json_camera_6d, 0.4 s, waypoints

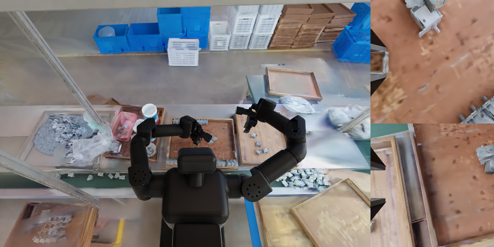R 429 40 1235, -14 64 75, 26 -71 65, 39. L 96 138 1308, 18 60 78, -62 68 -38, 30. Camera 1274, -2 -56 -83
{"right": {"position": [0.429, 0.040, 1.235], "rotation": [-0.956, -0.287, 0.063, 0.257, -0.712, 0.653], "gripper": 0.039}, "left": {"position": [0.096, 0.138, 1.308], "rotation": [0.760, 0.419, -0.496, -0.625, 0.681, -0.382], "gripper": 0.030}}

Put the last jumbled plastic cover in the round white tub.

{"right": {"position": [0.429, 0.040, 1.235], "rotation": [-0.956, -0.287, 0.063, 0.257, -0.712, 0.653], "gripper": 0.038}, "left": {"position": [0.036, 0.076, 1.212], "rotation": [0.884, 0.273, -0.379, -0.403, 0.856, -0.324], "gripper": 0.019}}
